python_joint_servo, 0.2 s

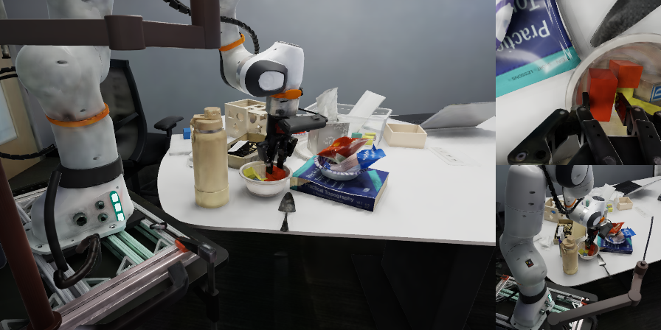R joints -37 17 16 -140 -3 155 -97, 448 -154 62, -2 7 -100, -97 23 3, 35. Camera -233 -663 442, 68 62 -40, 67 -74 0
arm.servo_j([-0.650, 0.301, 0.278, -2.447, -0.051, 2.702, -1.700])
arm.gripper.move(0.035)

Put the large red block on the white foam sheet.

arm.gripper.move(0.000)
